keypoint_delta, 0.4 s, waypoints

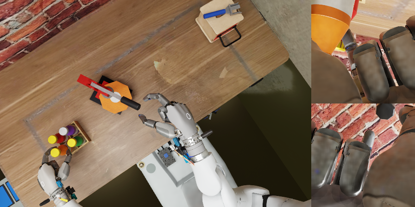R -28 632 32, -87 44 21, -26 -5 -96, 40, tips -69 -136 233, -65 -186 234, -33 -144 134, -12 -146 130, 7 -153 122. L -379 867 -133, 12 77 63, -98 -1 21, 39, tips -58 139 219, -58 191 221, -24 149 122, -4 151 119, 16 156 110. Camera 979, 1 100 7, 100 -1 0

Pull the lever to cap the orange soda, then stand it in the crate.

R501500500500501504498501495t500499500i500501500 L502508504512500498488500502t500500500i500500500
